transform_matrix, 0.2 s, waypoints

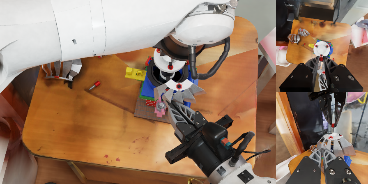R 363 -53 204, 82 55 -16, 53 -84 -12, 1. L 446 -58 273, 23 3 -97, 0 -100 -3, 11. Camera 95 19 924, 39 -1 -92, -2 -100 0
right matrix: 0.198 0.534 0.822 0.363 -0.013 -0.837 0.547 -0.053 0.980 -0.119 -0.159 0.204; gripper: 0.001
left matrix: 0.974 0.003 0.228 0.446 -0.004 -1.000 0.027 -0.058 0.228 -0.028 -0.973 0.273; gripper: 0.011

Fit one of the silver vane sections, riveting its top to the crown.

right matrix: 0.194 0.533 0.823 0.366 -0.013 -0.838 0.546 -0.051 0.981 -0.117 -0.156 0.205; gripper: 0.000
left matrix: 0.974 0.003 0.228 0.446 -0.004 -1.000 0.027 -0.058 0.228 -0.027 -0.973 0.273; gripper: 0.000
